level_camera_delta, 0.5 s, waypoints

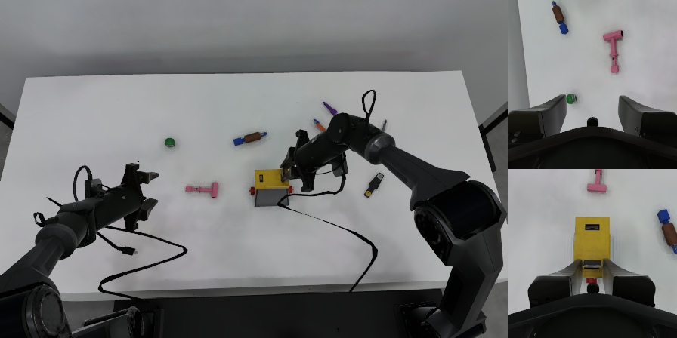R 64 809 323, -49 87 -3, -4 1 100, 22. L -250 784 274, 31 78 55, -11 60 -79, 58. Camera 954, -2 93 38, 100 2 0

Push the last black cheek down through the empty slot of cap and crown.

R501499500501500500508 L500500500500500500501
